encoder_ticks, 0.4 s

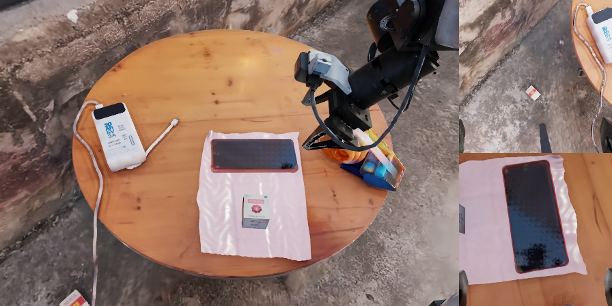R joints -1 102 76 -56 -34 -76, 353 -221 125, 13 56 -82, 98 -21 0, 97. L joints 12 76 98 -84 6 12, 272 348 319, 47 -2 -88, -3 -100 0, 98. Camera 6 -31 529, 58 -9 -81, -10 -99 5
2036,3207,2915,1409,1657,1181,97,2181,2911,3161,1091,2120,2185,98

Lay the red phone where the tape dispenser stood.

2086,3269,2987,1371,1701,1167,98,2181,2911,3161,1091,2120,2185,98
